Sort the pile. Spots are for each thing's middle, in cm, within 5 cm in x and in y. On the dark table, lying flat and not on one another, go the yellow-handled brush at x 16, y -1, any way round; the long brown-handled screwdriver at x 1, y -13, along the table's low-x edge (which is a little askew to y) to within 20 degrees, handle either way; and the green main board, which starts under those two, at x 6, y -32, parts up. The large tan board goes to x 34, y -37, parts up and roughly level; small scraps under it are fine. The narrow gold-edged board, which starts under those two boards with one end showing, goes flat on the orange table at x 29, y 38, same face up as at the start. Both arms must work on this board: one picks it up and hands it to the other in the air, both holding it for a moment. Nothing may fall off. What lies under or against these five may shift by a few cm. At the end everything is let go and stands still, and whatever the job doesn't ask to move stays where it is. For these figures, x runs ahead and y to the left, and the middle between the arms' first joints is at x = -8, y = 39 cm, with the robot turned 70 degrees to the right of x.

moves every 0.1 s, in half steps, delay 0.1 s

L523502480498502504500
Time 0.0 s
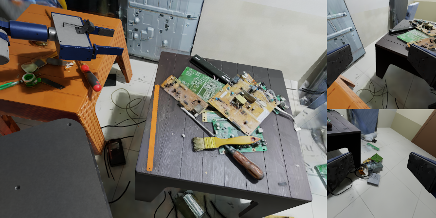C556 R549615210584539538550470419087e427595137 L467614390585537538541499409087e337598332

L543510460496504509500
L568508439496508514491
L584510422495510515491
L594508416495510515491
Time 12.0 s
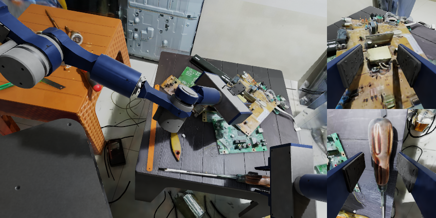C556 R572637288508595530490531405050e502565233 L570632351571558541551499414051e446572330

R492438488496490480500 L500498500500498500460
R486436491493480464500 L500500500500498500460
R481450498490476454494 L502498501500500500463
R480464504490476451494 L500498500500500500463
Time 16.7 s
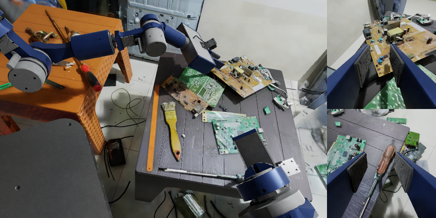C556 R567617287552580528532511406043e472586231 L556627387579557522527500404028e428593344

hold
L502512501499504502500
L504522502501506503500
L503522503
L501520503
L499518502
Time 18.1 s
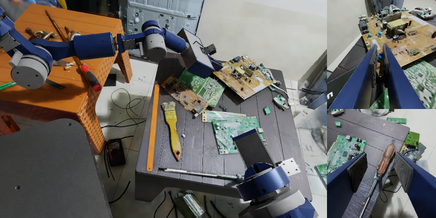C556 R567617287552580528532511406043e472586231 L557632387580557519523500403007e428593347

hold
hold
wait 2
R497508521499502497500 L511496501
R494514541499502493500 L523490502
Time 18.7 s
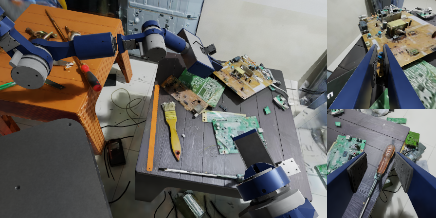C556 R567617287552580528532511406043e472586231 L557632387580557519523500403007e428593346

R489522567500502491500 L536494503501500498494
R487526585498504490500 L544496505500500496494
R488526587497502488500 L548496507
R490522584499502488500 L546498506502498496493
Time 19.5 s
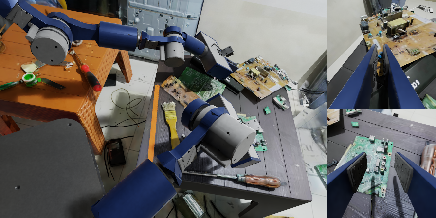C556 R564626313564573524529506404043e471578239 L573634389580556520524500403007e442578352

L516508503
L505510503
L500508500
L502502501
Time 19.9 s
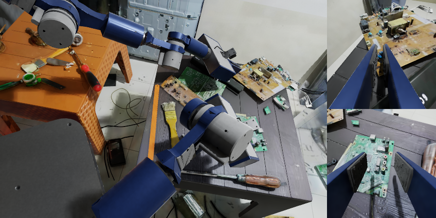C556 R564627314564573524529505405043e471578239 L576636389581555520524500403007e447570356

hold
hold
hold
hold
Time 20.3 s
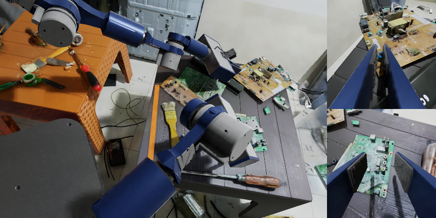C556 R564627314564573524529505405043e472578239 L576636389581555520524501403007e447569358

R509516504 L500500500501500498521
R518530508499500502500 L500500500501500498521
R517536506 L498502499500500500509
R515536505
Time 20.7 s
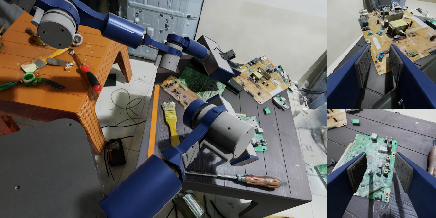C556 R565630316563574524530506405043e474576239 L576637389581555520524500403027e447570358

R510532502
R506526501
R504514502 L497482501
L490474498
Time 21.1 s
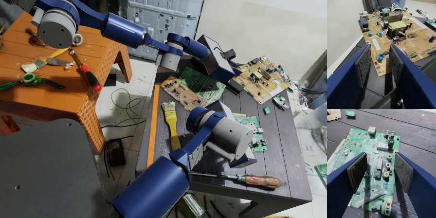C556 R567636316563574524530506405043e477575239 L576636389582554520524501403027e446571356

L478462490
R500500500500502500460 L452454467493508510510
R500500500500502500460 L433444445493516519510
R500500500500500500478 L423466423493524525519
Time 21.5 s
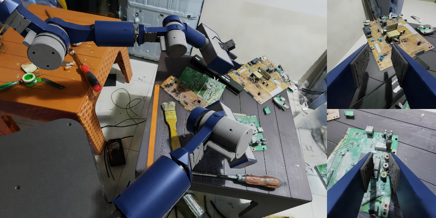C556 R568636316564574523529505404023e478575239 L571627388580556519522502403034e440581350

R500500500500500500478 L422488416495530531516
R500500500500500500478 L441496433495524524512
L458494452496516518507
L479498475498510510500
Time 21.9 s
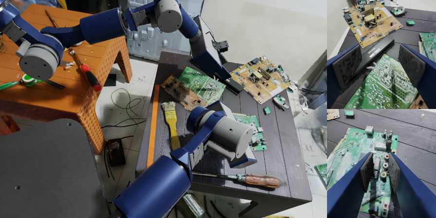C556 R567637316564574523529505405023e478575239 L556622372569572503504500400058e437586348

L495498491
hold
hold
R503476495
R507452490
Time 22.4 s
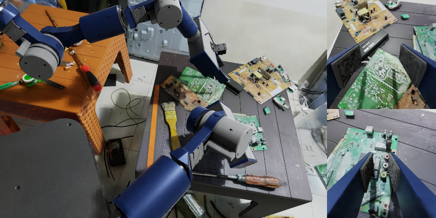C556 R568636316563574523529505404023e478575239 L554622369567574500501499400059e437585348

R546462477
R581478467501500498490
R598488459 L501504474502500505500
R599494462500500496490 L503506446502500510500
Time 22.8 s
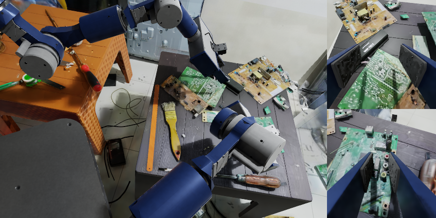C556 R578630311564574523530505405023e483574238 L554622369567575500501500400059e437584347

R572514472 L507510413501502516500
R543532483 L509512394501502522500
R518534490 L511518390501502522500
R506530496 L509526399501502518500
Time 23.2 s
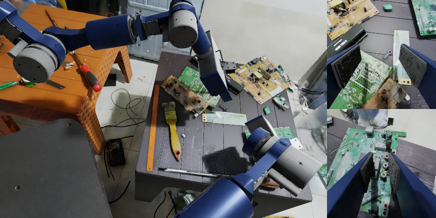C556 R591634305565573523530504405023e492571235 L555624353558582500500500400059e442580341

R502516501 L503536440499502511500
L504542478
L502528496
L500508500
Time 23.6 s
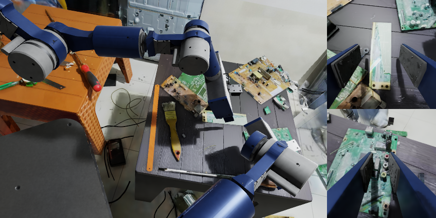C556 R592636306565572524530504405023e494571235 L557632339550587499499500400059e446573336

hold
hold
R500500500500500500517
R500500500500500500517
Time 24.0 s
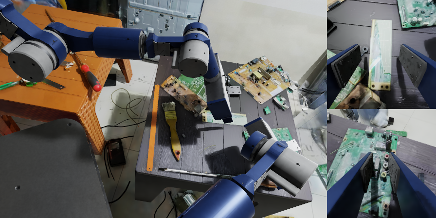C556 R592636306565572524530504405026e494571235 L556633339550587499499500400059e446574336

R500498500500500500511
hold
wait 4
R494480495 L498508499502504501500
R486458491 L499518497502506501500
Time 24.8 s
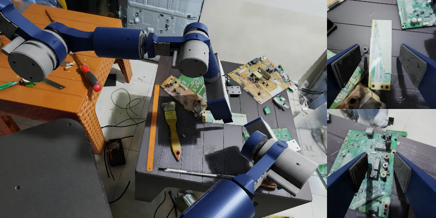C556 R592635305565572523529504405040e493572234 L556633339550587499498500400059e446574336

R472440480500492500500 L499520497
R457428474497482501500 L500518500500504500500
R444444463497472501511 L500518500
R441454460496462500511 L500518500
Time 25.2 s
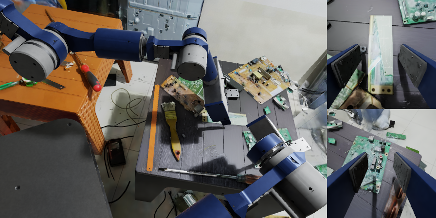C556 R587624301564573526536502407040e485579233 L556636339550587498496501400059e446574337

R452474465496468500508 L500510500
R467482476497478501505
R484494488499490502500
R495498496
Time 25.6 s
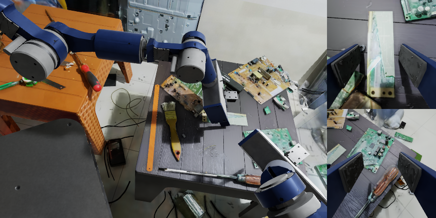C556 R576616295556574538557500418055e481588225 L556639339550587498495501400059e446574337

hold
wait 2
L498502499
L499506497497500501500
L499508497
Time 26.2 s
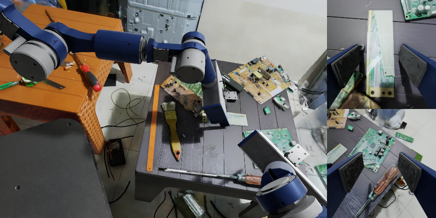C556 R576616295555574539557500418055e481588225 L556639339550587498495501400059e446574337

L500504500
hold
L500504500
L500506500
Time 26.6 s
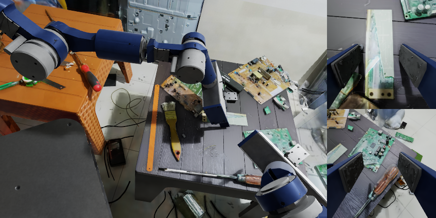C556 R576616295555574539557500418055e481588225 L556640339550587497495500400059e446574338

L500504500
L500500500
hold
L498498499
hold
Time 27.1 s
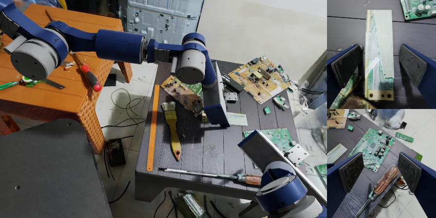C556 R576616295555574539557500418055e481588225 L557640339550587497495500400059e446574338

hold
hold
L500502500
L500502500500500500473
L500500500500500500473
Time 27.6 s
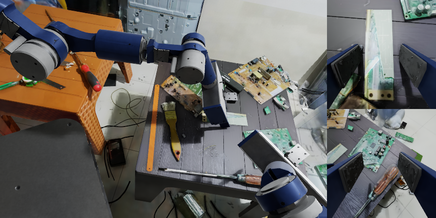C556 R576616295555574539557500418055e481589225 L557640338550587497495500400052e446574338

L500500500500500500488
L500500500500500500488
L500500500500500500488
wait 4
R489500499500486500500 L505498494
R479498497498472499500 L512496488
R468498492498460499500 L512478484
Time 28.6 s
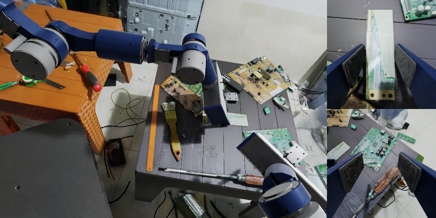C556 R574616295553574543563500422055e482590223 L557640338550587497495500400045e446573337

R462496491500450500500 L511462481
R458498491499444502500 L503446479500506500490
R456498495499442502500 L494436480500512500490
R456496500500442500500 L471452471500532500490
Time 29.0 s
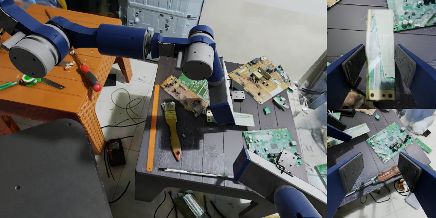C556 R565616293533574558588499452055e489593213 L558632334549587496492500400045e448571336

R455498501500442500500 L453470467500550500490
R455498506500442500500 L442488469498556499490
R456498510502442501500 L441494471498558499490
R455500517502442501507 L441498471499558502490
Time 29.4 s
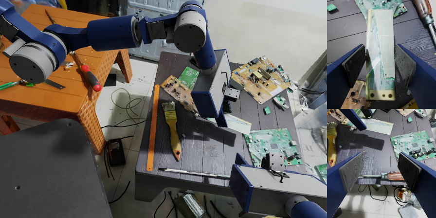C556 R556616295505575567600499494055e499589208 L549625327545586478457500410045e445576338

R456502519502442501507 L441494471500558500490
R459500523502446501505 L445494472500554500490
R462500524502450501500 L447494476500550500490
R470500522502462501500 L462494482500538500490
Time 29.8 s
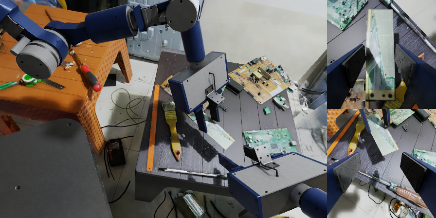C556 R547617298477574563594499535063e508580210 L536624321532587462423500436045e443578343

R477498516502474501500 L473496487499526502490
R490498508500486500500 L487498494500514500490
hold
hold
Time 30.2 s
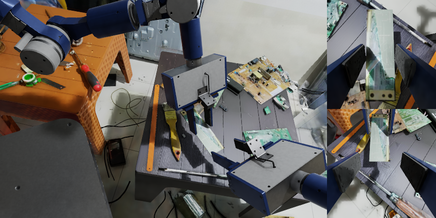C556 R543617301467574559587499550064e513572213 L531624319525587457414500449045e444577346

hold
hold
R494510508
R488518516496500498500
R484520521495498497500
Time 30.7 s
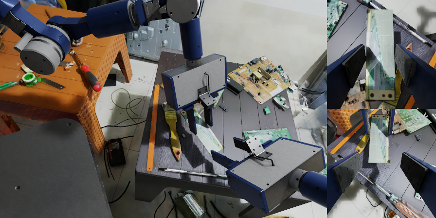C556 R543618302467574559586499550064e512572214 L531624319525587457414500449045e444577346

R483520523495498496500
R484520521495498496500
R485520519495498497500
R492512512
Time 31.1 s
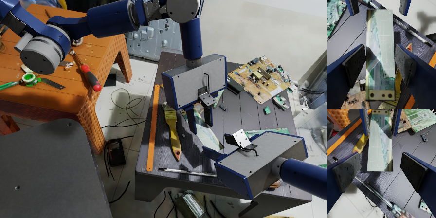C556 R539623307468577555586499552064e511572217 L531624319525587457414500449045e444577346

R497502505
R500500500500500500460
R500500500500500500460
R500500500500500500460
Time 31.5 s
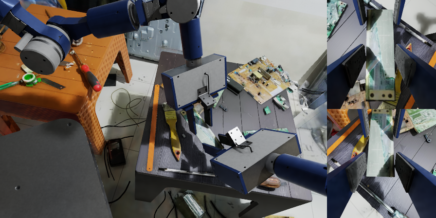C556 R538623308468578554585499552045e510571218 L531624319525587457414500450045e444577346

R500500500500502500460
R500500500500502500460
hold
hold
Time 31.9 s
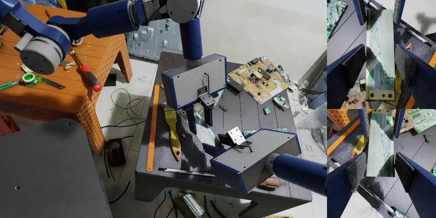C556 R538623308468578555586499552044e510571218 L531624319525587457414500450045e444577346

hold
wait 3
L500500500500500500521
L500500500500500500521
L500500500500500500510
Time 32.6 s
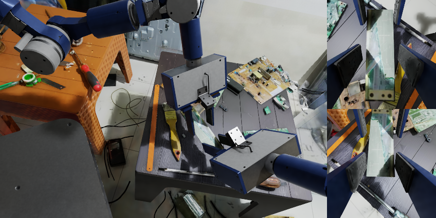C556 R538623308468578555586499551044e510571218 L531624319525587457414500450055e444577346

hold
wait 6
L491476514
L486452526
L472444560495488496500
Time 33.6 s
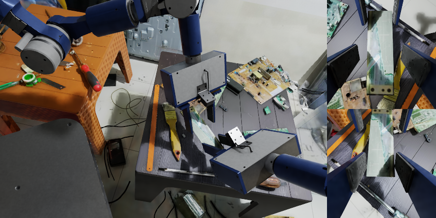C556 R538623308468578555586499551044e510572218 L530620321525587457413501450065e443578347

L461446585493476490500
R473490501 L451472607492466488506
R445482499 L450486613490460484506
R411482507500494500490 L446496618490456484506
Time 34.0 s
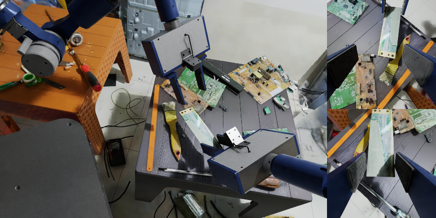C556 R535622307469578554586499551044e508574218 L523610339541582459425504434070e436586351

R390484518501490498490 L447492619490458484500
R380492531503484497490 L448492617490458484505
R380500541506480496490 L448492617488458483500
R379504548506480496490 L448492617488458483505
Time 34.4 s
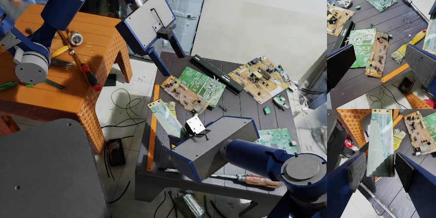C556 R512619312465578553581496558044e497583219 L511608364562573469450506414077e422596352

R381506549506478496490 L448490617490458484500
R380506550504478495490 L451490612490460484500
R382506551504478495490 L453492606491462485500e455518508
R382506551506476496490 L465494581492470490505e465514508
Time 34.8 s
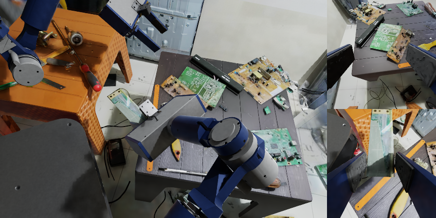C556 R487621323460577550571491570044e487585225 L501606389577562485479502402081e412601353

R381506549507476494490 L473496558494480493505
R381506549507478494490 L487496527497490497500
R381506549506478496490 L497500507
R380506550506478496490
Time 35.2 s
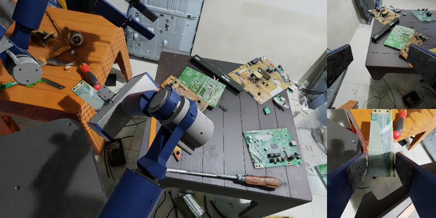C556 R465622332455576547559486580044e479583231 L496605399581558493492500400086e408603354

R382504551506478496490
R388512547504478495490
R394518544504480495490
R428536528503486497490
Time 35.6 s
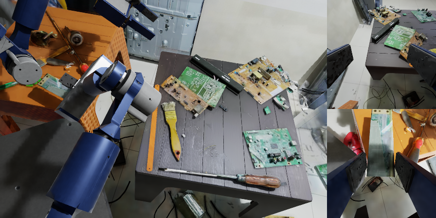C556 R438625344450576541543480588044e469575240 L496605399581558493492500400086e408603354

R459550517503492499490
R484552506
R495544502
R500522500
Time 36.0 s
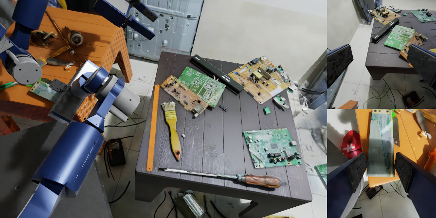C556 R431636346449576539538479590044e466570244 L496605399581558493492500400086e408603354

R500504500
hold
hold
hold
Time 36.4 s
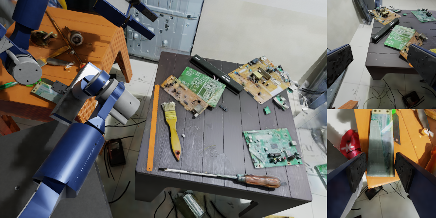C556 R431637347449576540538478590044e466570245 L496605399581558493492500400086e408603354

hold
R502504501
R502508501
R500508500
R500506500
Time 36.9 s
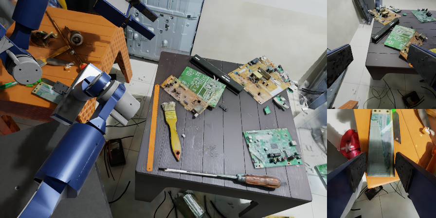C556 R431638347449576540538479590044e466570245 L496605399581558493492500400086e408603354

R499506502
R499508502
R500506500
R500500500
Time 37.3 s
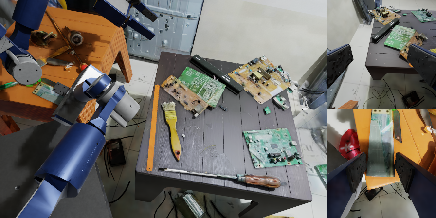C556 R431639347449576540538479590044e466569245 L496605399581558493492500400086e408603354

R500500500
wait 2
R500500500500500500514
R500500500500500500511
R500500500500500500507
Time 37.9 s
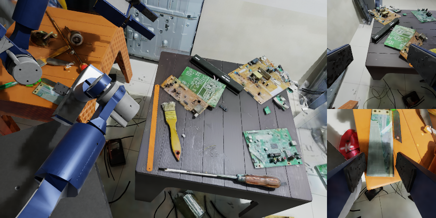C556 R431639347449576540538478590053e466569245 L496605399581558493492500400086e408603354

hold
hold
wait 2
R506480496
R510462492
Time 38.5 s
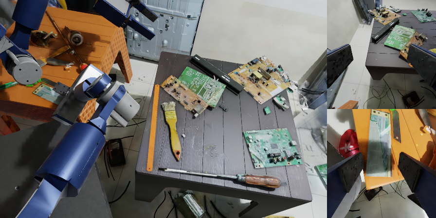C556 R431638347449576540538479590056e466569245 L496605399581558493492500400086e408603354

R517442486500500500505
R524428480500500500505
R530430478500500500515
R531436477500500500513
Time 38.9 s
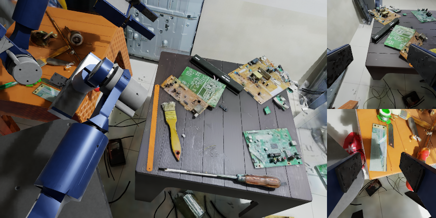C556 R435625344448576540538479590065e467573242 L496605399581558493492500400086e408603354

R524452480500500500511
R519464487500500500507
R510482493
R503496499
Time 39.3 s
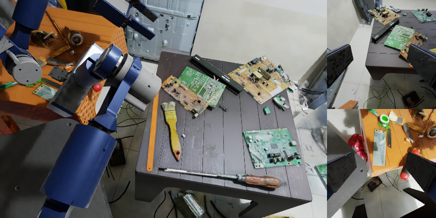C556 R439616340448576540538479590079e469574241 L496605399581558493492500400086e408603354

hold
hold
hold
hold
